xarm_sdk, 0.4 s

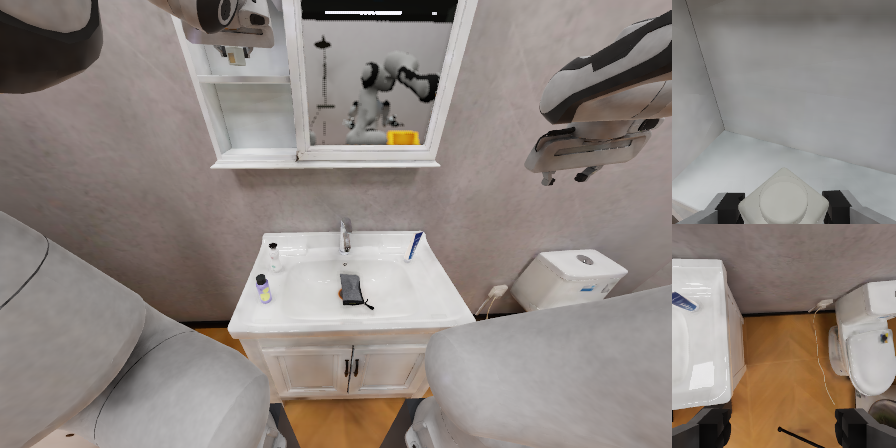R 366 -558 429, 9 -17 -98, -9 -98 16, 60. L 621 277 697, 78 28 -56, 34 -94 0, 44. Camera -98 25 612, 83 -3 -55, -3 -100 0
right.set_servo_cartesian([365.8, -558.0, 429.3, 170.7, -6.0, -4.1])
right.set_gripper_position(650)
left.set_servo_cartesian([620.8, 276.6, 696.8, 179.7, -56.0, 20.1])
left.set_gripper_position(482)

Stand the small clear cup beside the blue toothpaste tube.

right.set_servo_cartesian([366.0, -557.9, 429.3, 170.8, -6.1, -4.1])
left.set_servo_cartesian([580.0, 271.1, 694.5, 179.8, -55.0, 19.9])
left.set_gripper_position(458)
